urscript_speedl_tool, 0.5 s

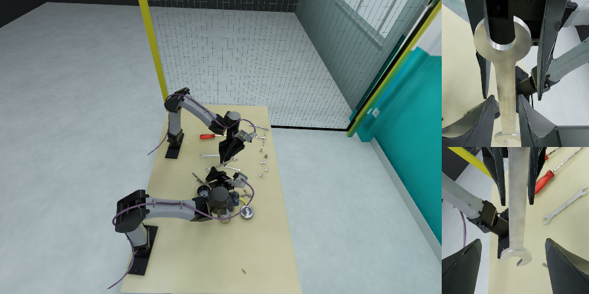R -7 795 512, 11 1 99, 68 72 -8, 55. L 22 779 555, -8 1 -100, -68 -74 5, 20. Camera 1057, 0 77 63, 100 -1 0

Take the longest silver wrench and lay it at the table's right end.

speedl(in_tool([-0.001, -0.001, 0.000, 0.00, 0.00, 0.00]), a=5) # right
rq_move(94) # right
speedl(in_tool([0.000, -0.002, 0.001, 0.00, 0.00, -0.01]), a=5) # left
rq_move(255) # left
